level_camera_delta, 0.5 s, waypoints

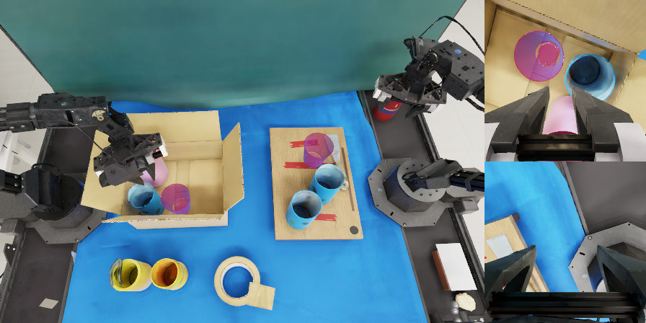R 385 634 464, 2 100 9, 95 0 -30, 59. L -234 640 278, 18 94 -28, -92 6 -39, 22. Camera 817, -1 89 45, 100 1 0

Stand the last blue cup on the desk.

R500500500500500500501 L497513497497500505501
